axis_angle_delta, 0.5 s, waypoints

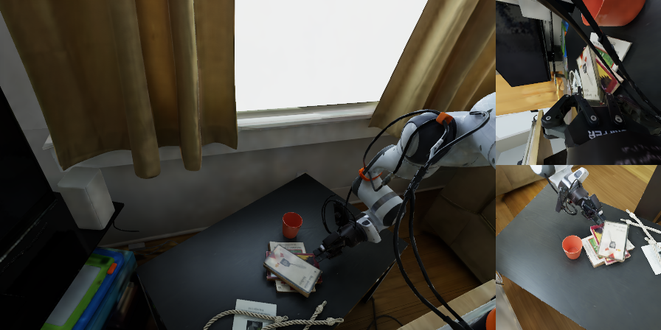R 419 -26 77, -6 93 -36, 1 -36 -93, 44. Camera 30 433 872, 72 -32 -62, -36 -93 6

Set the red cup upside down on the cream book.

position: 0.4 -3.4 2.7; rotation: -0.53 -0.45 0.72 1.5; gripper: 4.4
